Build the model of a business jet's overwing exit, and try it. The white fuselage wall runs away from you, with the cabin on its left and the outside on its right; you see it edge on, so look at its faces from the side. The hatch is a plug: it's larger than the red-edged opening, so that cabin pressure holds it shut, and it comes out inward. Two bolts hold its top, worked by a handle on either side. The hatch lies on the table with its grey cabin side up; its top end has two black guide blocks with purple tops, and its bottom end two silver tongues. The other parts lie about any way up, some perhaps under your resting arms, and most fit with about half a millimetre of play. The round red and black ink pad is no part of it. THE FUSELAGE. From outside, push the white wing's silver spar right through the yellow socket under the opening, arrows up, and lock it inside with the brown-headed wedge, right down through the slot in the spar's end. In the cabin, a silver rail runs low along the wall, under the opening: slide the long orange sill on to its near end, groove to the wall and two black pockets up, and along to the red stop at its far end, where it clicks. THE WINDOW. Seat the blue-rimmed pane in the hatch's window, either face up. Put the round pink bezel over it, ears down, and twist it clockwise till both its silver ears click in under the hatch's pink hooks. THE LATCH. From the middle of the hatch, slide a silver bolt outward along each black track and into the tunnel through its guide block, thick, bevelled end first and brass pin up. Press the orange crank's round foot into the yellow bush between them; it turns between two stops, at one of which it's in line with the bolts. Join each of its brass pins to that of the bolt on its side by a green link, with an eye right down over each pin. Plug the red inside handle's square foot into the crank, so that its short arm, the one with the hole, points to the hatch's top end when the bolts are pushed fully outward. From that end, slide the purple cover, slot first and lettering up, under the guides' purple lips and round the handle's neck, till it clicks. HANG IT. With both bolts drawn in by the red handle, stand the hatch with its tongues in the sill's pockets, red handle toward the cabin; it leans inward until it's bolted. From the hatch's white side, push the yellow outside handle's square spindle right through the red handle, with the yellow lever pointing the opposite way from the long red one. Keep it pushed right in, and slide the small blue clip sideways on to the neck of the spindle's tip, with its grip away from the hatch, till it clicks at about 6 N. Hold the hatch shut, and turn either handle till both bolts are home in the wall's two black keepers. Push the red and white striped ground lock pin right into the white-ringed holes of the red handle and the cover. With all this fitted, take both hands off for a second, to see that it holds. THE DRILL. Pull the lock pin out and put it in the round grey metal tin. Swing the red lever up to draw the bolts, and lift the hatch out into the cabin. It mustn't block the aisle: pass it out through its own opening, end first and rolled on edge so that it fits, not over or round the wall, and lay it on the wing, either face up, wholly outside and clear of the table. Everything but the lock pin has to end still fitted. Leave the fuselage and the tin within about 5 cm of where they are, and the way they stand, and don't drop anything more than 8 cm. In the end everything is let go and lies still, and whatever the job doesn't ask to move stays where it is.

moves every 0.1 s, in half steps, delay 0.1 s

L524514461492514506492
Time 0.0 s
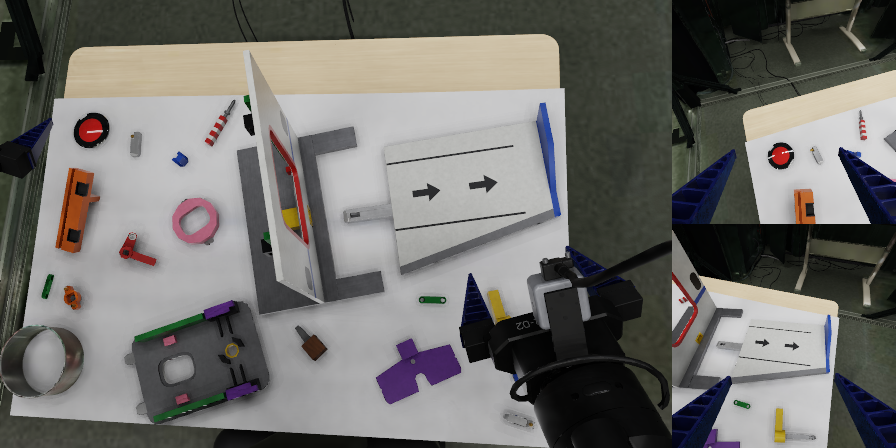C577 R525664274479555581597499525104e550583166 L373667327526558577595501467103e361627208

L550528423485530515492
L563536403481536517486
L563534405483536517490
L561534405483536517486
L561534405483536517490
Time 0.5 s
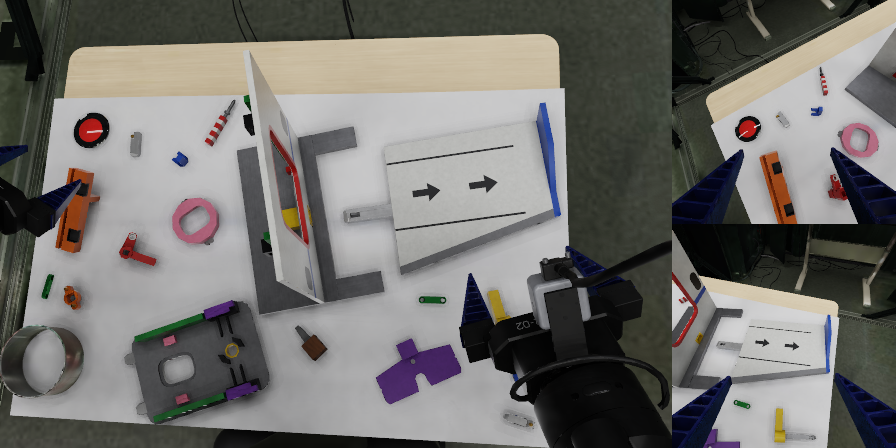C577 R525664274479555581597499525104e550583166 L383674310535569563584506447088e358624202

L561534405483536517486
L561534403483536517490
L561534403483536517486
L563534403481536517490
L563534405481536517486
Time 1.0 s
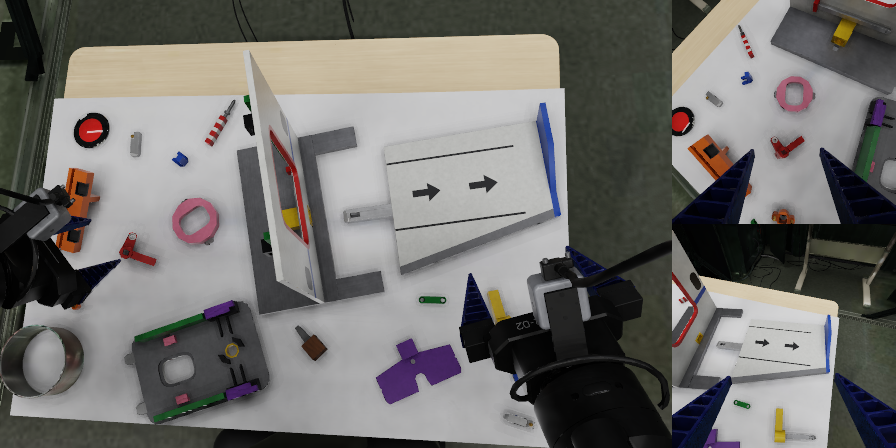C577 R525664274479555581597499525104e550583166 L399683283539585536560507420064e356622197

L563532407483536517490
L563530407485536517486
L565530405483538515490
L543516444490522506494
L517504485498508502500
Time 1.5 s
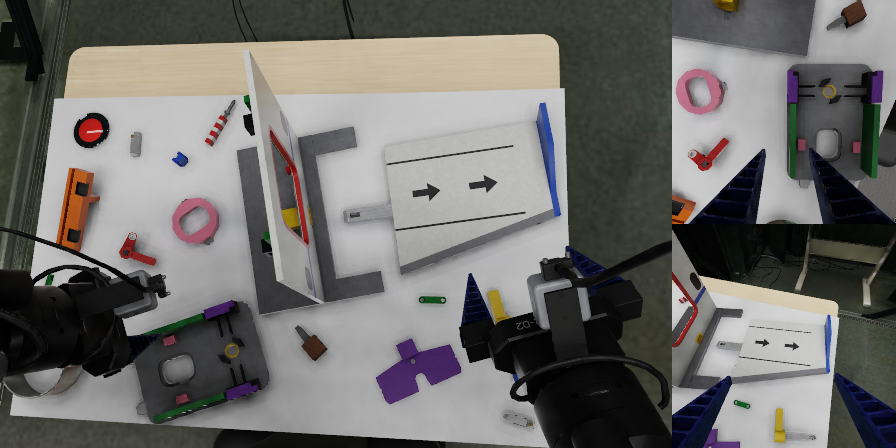C577 R525664274479555581597499525104e550583166 L414692260533594511532500405044e358624199

hold
hold
hold
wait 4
L504522502500498500489
L508546504500498500489
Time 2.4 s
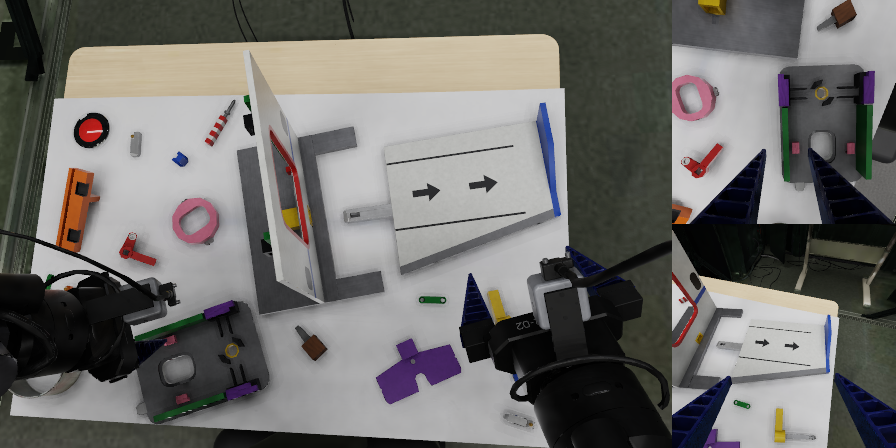C577 R525664274479555581597499525104e550583166 L415692260532594511530501405041e359624199

L506534500498500500493
L506530502498500500487
L508532506500498498488
L506536502500498500493
L502522500
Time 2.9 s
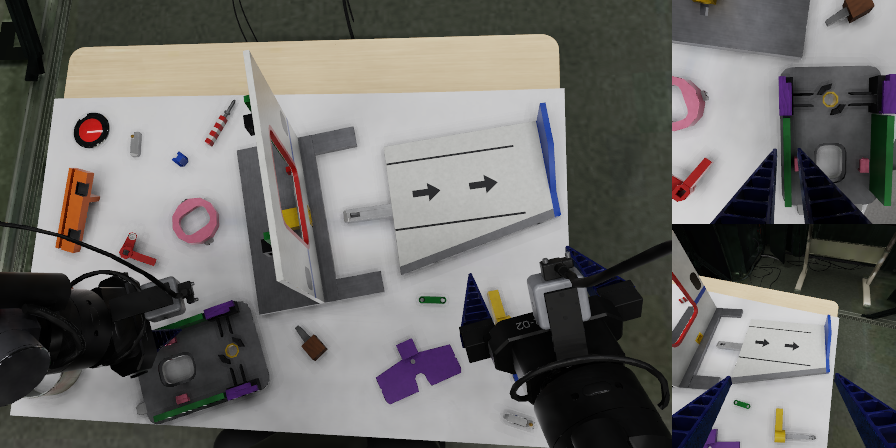C577 R525664274479555581597499525104e550583166 L417701261532594511532500405022e362626200

L506516500
L506516504
L506518502
L502510502
L502508502
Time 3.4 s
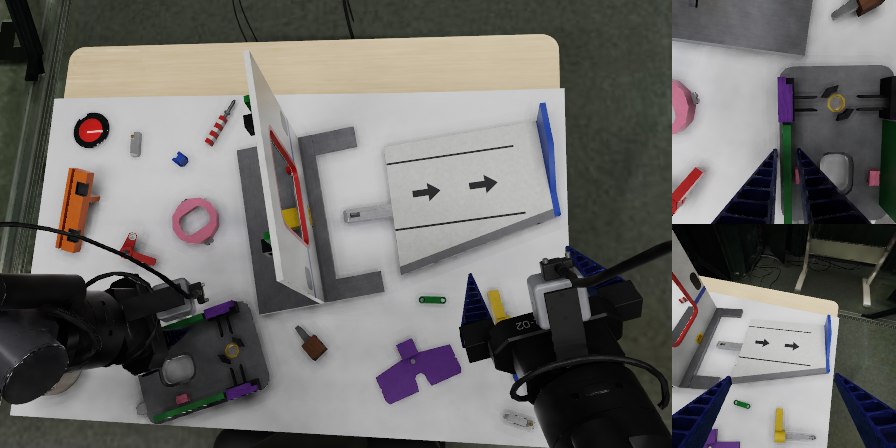C577 R525664274479555581597499525104e550583166 L418706261532594511532500405021e363627200

L504512502
L506514502
L504514502
L502508502
hold
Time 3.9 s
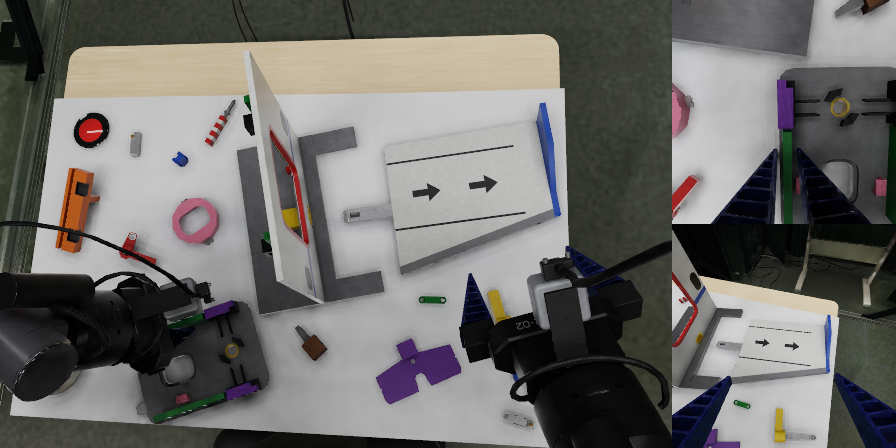C577 R525664274479555581597499525104e550583166 L419708261532594511532500405021e364627201

hold
hold
L500500502500500500479
L500500500500500500479
L500500500500500500491
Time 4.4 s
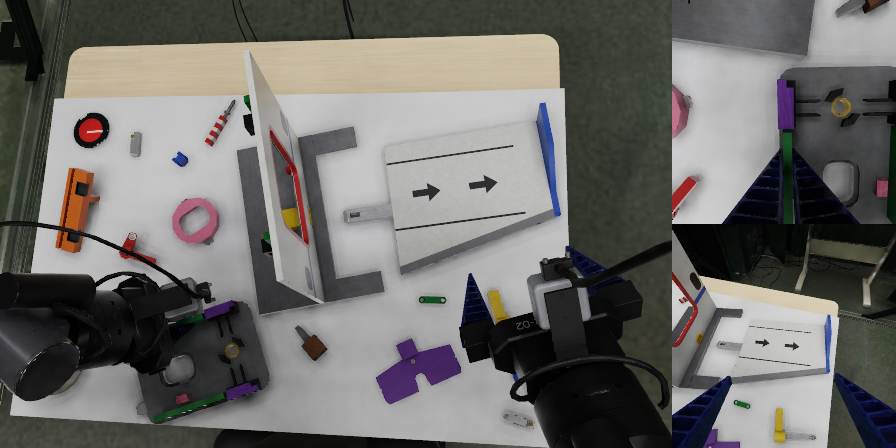C577 R525664274479555581597499525104e550583166 L419709261532594511532500405009e364627201

L500500500500500500494
L500500500500500500494
L500500500500500500494
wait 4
L498468498
L494436498
L482444501500480502494
L470470498496460504494
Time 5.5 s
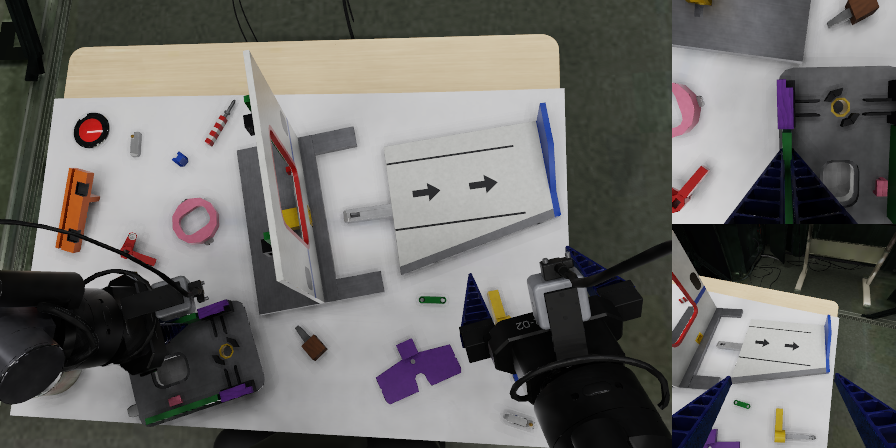C577 R525664274479555581597499525104e550583166 L418701261531594512534500406008e364627200

L463490488494448504494
L457496490496444504494
L455500486498442502494
L453502490498442502494
L455502488500444502494e516486457
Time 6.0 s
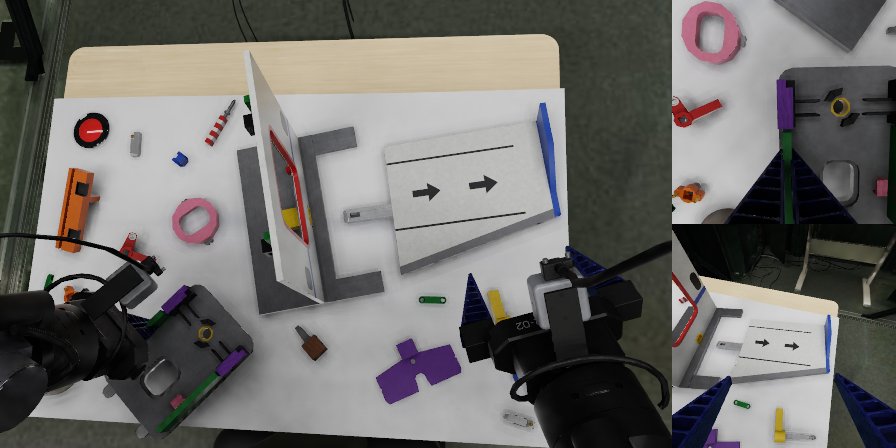C577 R525664274479555581597499525104e550583166 L408699259520596521573500432008e370625188

L455500490502444502494e510482459
L455502488502446500494
L455502488504444498494
L455506488506442498494e514478461
L459508488508444496494e506480468
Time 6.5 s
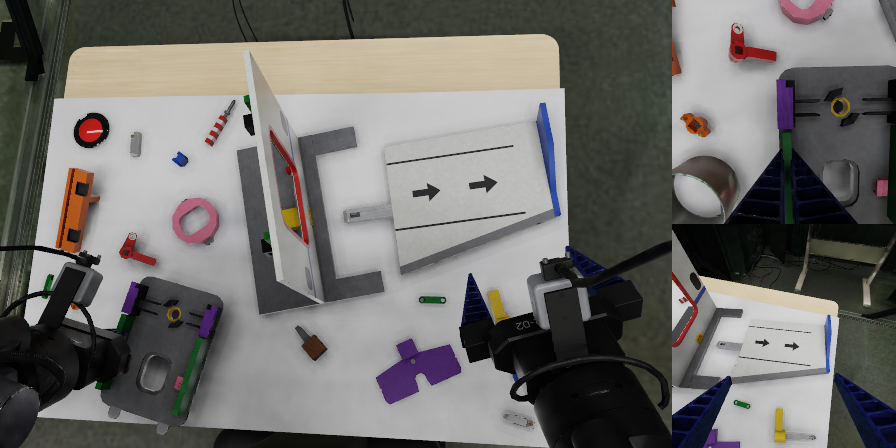C577 R525664274479555581597499525104e550583166 L397700257507595531598500478008e376621177

L474530491504472498494
L486550491500492500494
L492542496e473504515
L496524500e465502518
L498510502
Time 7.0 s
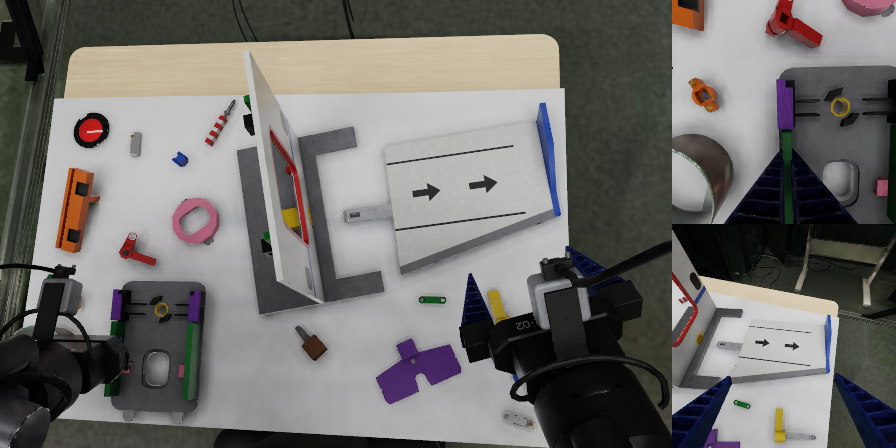C577 R525664274479555581597499525104e550583166 L392707255502594534600499497008e375619175

hold
hold
hold
L500500502500500500514
L500500500500500500512
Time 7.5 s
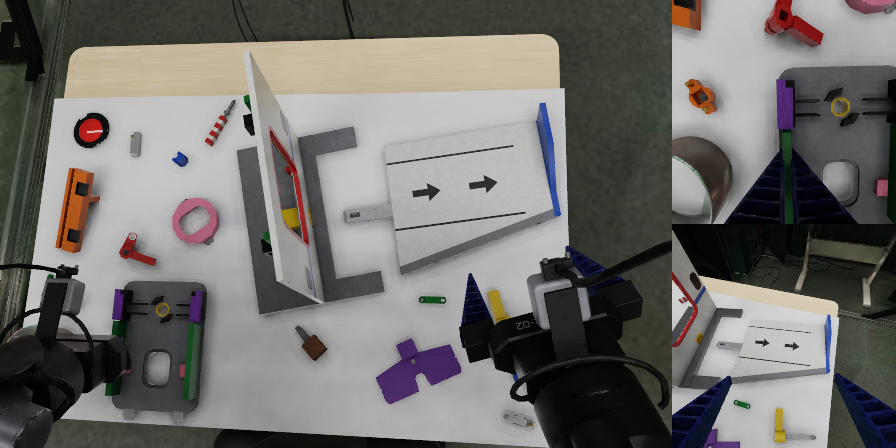C577 R525664274479555581597499525104e550583166 L393708255502594534600500496008e372620176

L500500500500500500509
hold
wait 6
R502508492496502500494 L498496496
R505516482494504500494 L498490496
R505520478492504500500 L500488494
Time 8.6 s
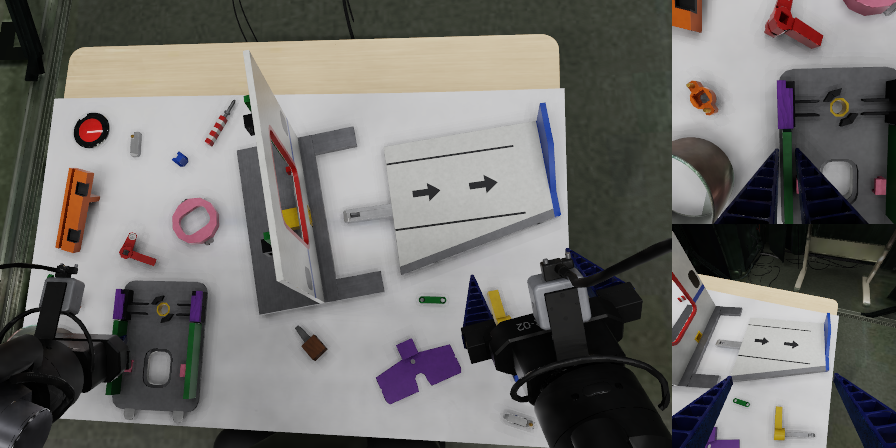C577 R525665274480556580597499525102e550583166 L392708256502594534600500496018e372620176

R505522476492504498500 L502488496e480494503
R507522476492504498500 L500488494e476494503
R507522476492504498500 L500486498
R507522478490504499500 L502486498
R505520478492504500500 L502488494
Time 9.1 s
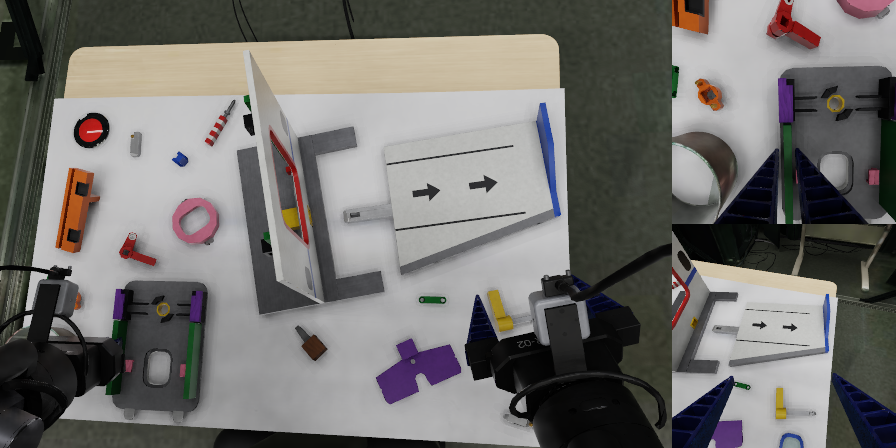C577 R527670268483562577598500522098e549582164 L392705255502594534600500496018e369618176

R505518478492504500492 L500486494
R507522476492506500492 L500484496
R507522478492506500500 L500484496
R507522476492504498500 L500484496e488494501
R507520476492504498500 L500484496e486494501
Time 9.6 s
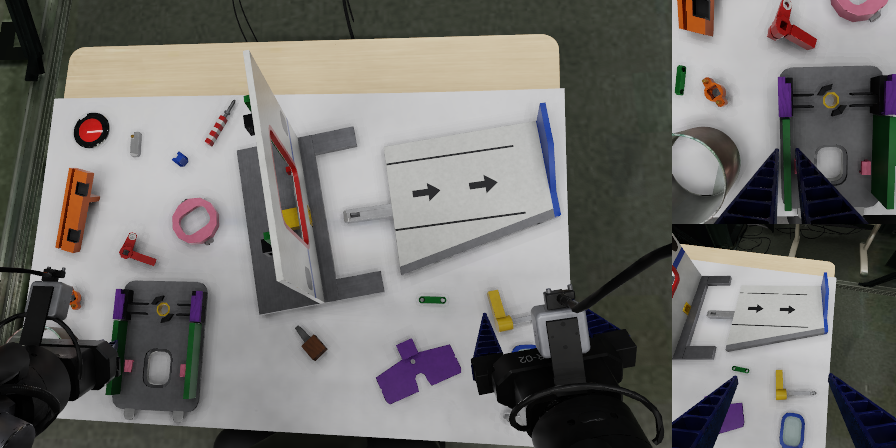C577 R528675263486567573598501518091e547582162 L392701254502594534600500496018e368617174

R505522476490504499500 L502484496
R505522476490504501500 L502484498
R505520480492504500500 L500486496
R507520480492504498493 L500480498
R507520478492504498493 L500476498
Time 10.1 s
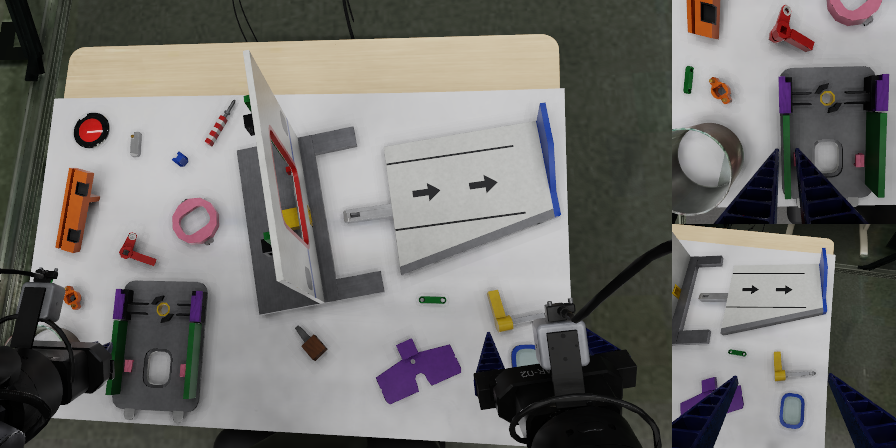C577 R529680257489573568599501515090e546582162 L392698253502594534600500496018e366616174

R507520476492504500500 L500474500
R507522476492506500500 L498474500
R507522476492506498500 L498474500
R505522476492504498500 L498474500
R505522476492504500500 L500474500
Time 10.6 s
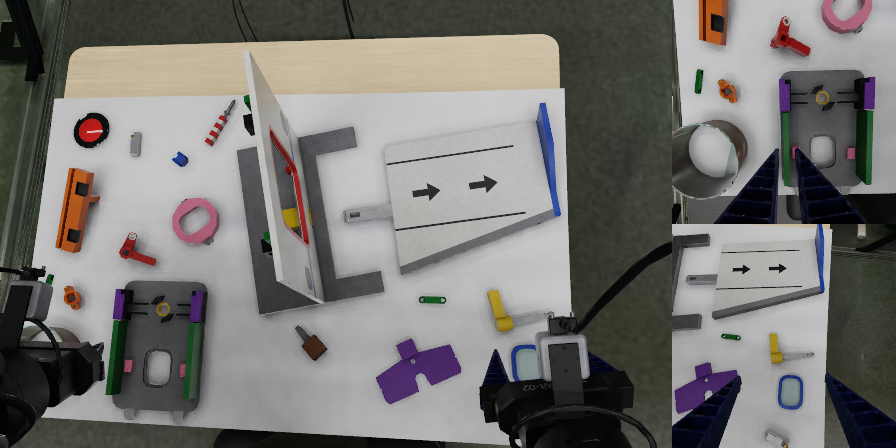C577 R531685252492577563599501510085e545583160 L392691253502594534600500496018e366615173

R505520478492504500500 L500474500
R505518480492504500493 L500484500
R505516484494504498493 L498494500
R505514484494504498500
R503514486494502500500
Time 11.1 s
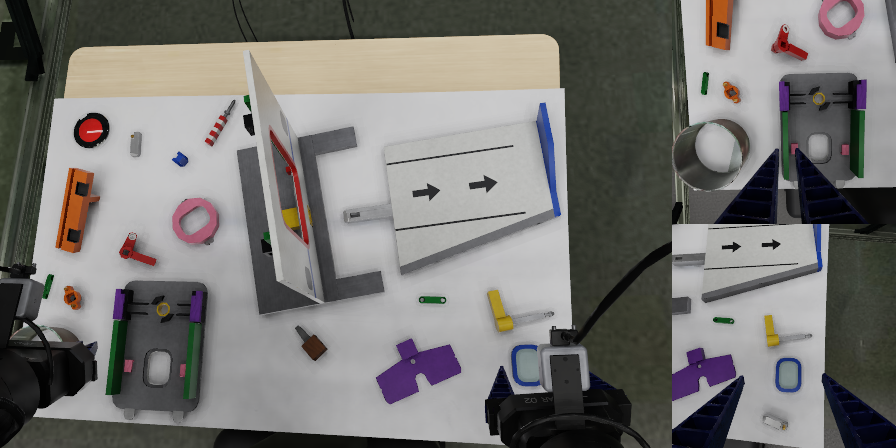C577 R532690247495581559600501507078e544584160 L393688253502594534600499496018e365614173

R503512488496502500500
R503512488496502500500
R501510488496502500500
R501510490496502500500
R502508492
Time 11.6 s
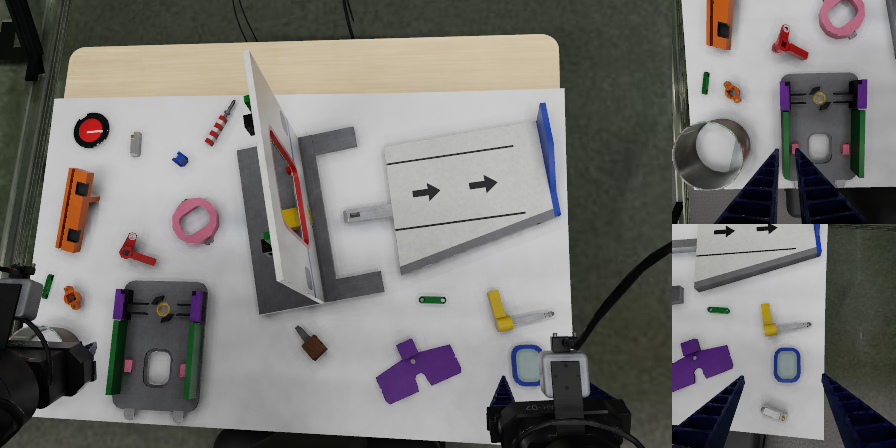C577 R533692244496583556600501506078e544585160 L392687253502594534600500496018e365614173

R502508492496502500500
R502508492
R502506494498502500500
R502508492498502500500
R502508492496502500500
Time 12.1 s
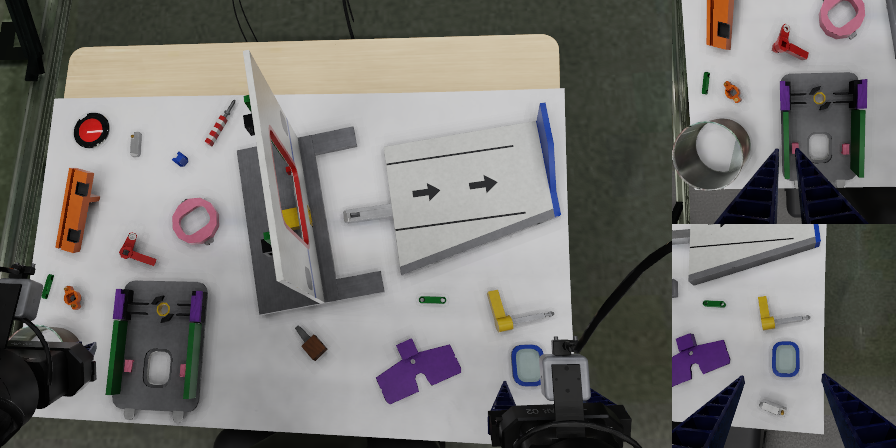C577 R534694242496584554600502504078e544585160 L392687253502594534600500496018e365614173

R502508492
R502506494498502500500
R502508492496502498500
R502508492
R500504496
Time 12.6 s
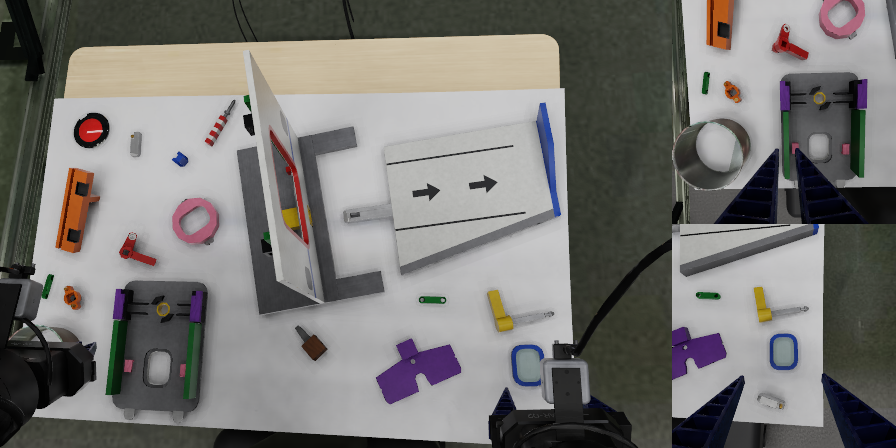C577 R534696240498586551600501503078e543586160 L392687253502594534600500496018e365614173

hold
hold
hold
hold
R500512502500502500488
R500524506500502500488
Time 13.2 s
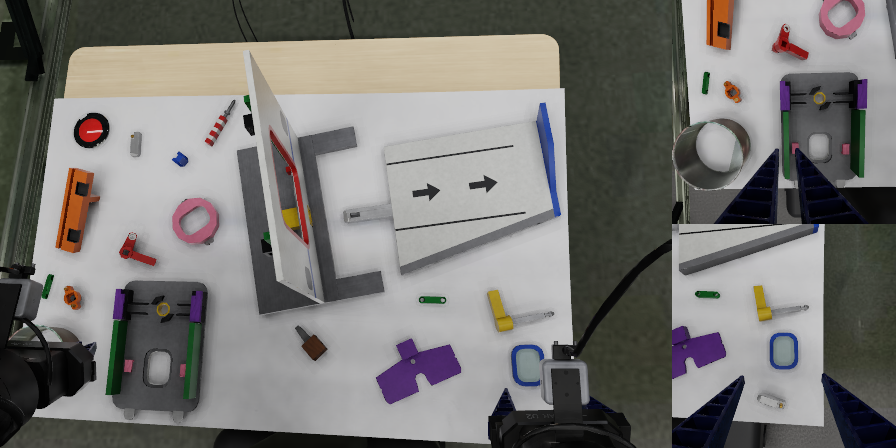C577 R534696240498586551600501503076e543586160 L392687253502594534600500496018e365614173

R501528510500500500493
R501526510
R500516506
R500514506500502500488
R500516508500502500488
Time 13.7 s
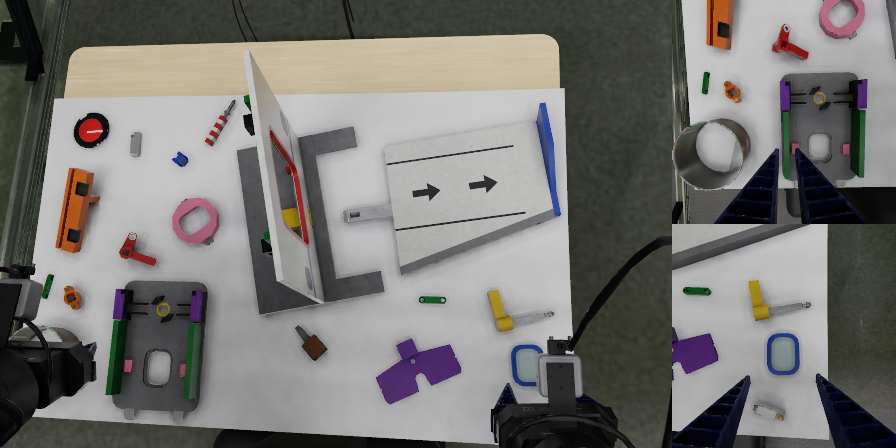C577 R534702241498586551600501502064e542591162 L392687253502594534600500496018e365614173

R498518508500500500493
R500518508
R500516508
R500514506
R500512504
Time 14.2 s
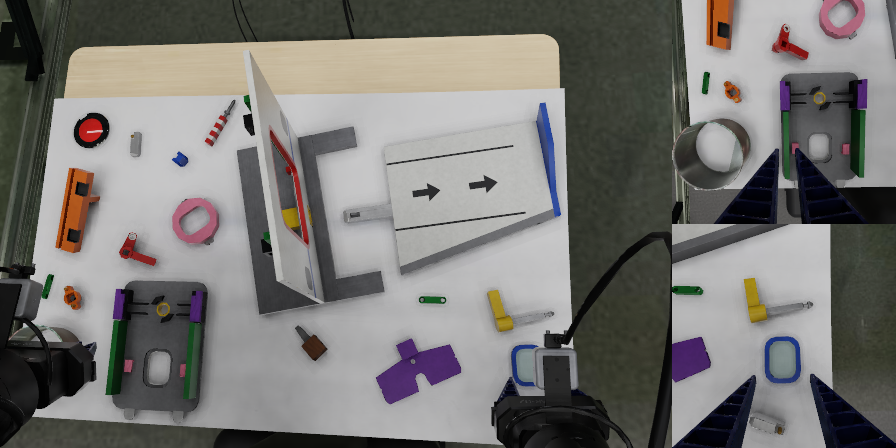C577 R534706242498586551600501502055e541595164 L392687253502594534600500496018e365614173

R500510506
R500508508
R498508506
R498510506
R498510506
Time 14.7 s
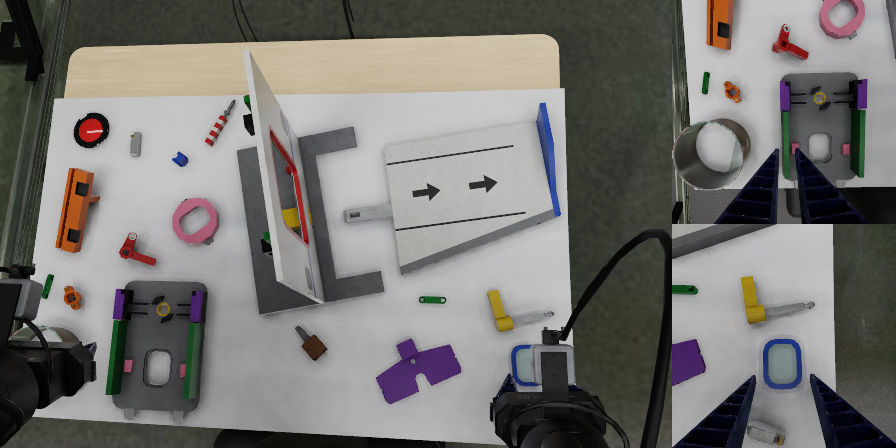C577 R534709244498586551600501502055e541597165 L392687253502594534600500496018e365614173

R500506506
R500506504
R500506506
R500508508
R500508508
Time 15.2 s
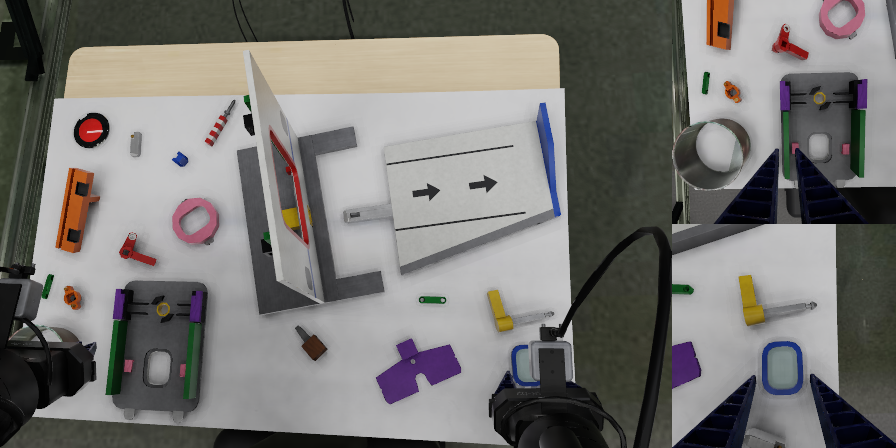C577 R534711245499586551600501502055e541599166 L392687253502594534600500496018e365614173

R498508506
R498508504
R498504504
hold
hold
